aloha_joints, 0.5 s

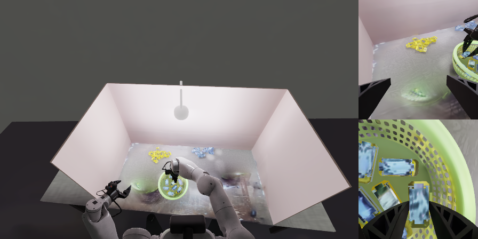R joints -11 -102 -48 -36 63 19 40, 502 92 45, 10 22 -97, 98 13 13, 27. L joints 103 -73 -140 -113 14 35 -81, 366 411 229, 76 -31 -56, -39 -92 -3, 90. Camera -52 13 1322, 68 2 -73, 1 -100 -2
[1.801, -1.266, -2.450, -1.974, 0.245, 0.618, -1.413, 1.00, -0.189, -1.788, -0.841, -0.623, 1.105, 0.339, 0.704, 0.30]

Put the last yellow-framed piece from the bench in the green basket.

[1.801, -1.266, -2.450, -1.974, 0.245, 0.618, -1.413, 1.00, -0.282, -1.829, -0.865, -0.493, 1.088, 0.302, 0.720, 0.18]
